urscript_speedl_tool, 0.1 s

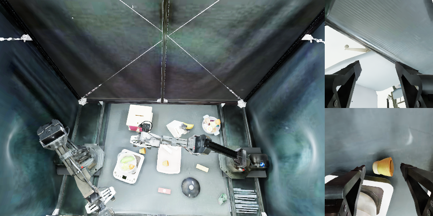R -110 1187 289, -8 100 5, 98 9 -17, 56. L -269 1112 -39, 20 94 -28, 80 0 60, 55. Camera 1244, 1 90 43, 100 -1 0

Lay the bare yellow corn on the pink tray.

speedl(in_tool([0.009, -0.003, 0.007, -0.03, 0.02, 0.04]), a=5) # right
rq_move(47) # right
speedl(in_tool([0.000, 0.000, 0.000, 0.00, 0.00, 0.00]), a=5) # left
rq_move(52) # left
